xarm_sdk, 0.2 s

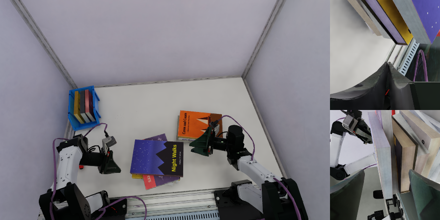R 210 -121 166, 35 92 -18, -5 -18 -98, 66. L 139 225 141, 3 -82 -58, -66 -45 60, 0. Camera -101 14 976, 54 -2 -84, -7 -100 -2
right.set_servo_cartesian([209.9, -121.4, 165.9, -100.6, -1.1, -20.4])
right.set_gripper_position(639)
left.set_servo_cartesian([138.7, 224.7, 141.4, 133.7, -33.4, -25.5])
left.set_gripper_position(0)

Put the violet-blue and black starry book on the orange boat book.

right.set_servo_cartesian([204.2, -113.0, 169.7, -99.7, -1.6, -23.4])
right.set_gripper_position(631)
left.set_servo_cartesian([126.3, 220.1, 140.7, 130.9, -34.5, -26.1])
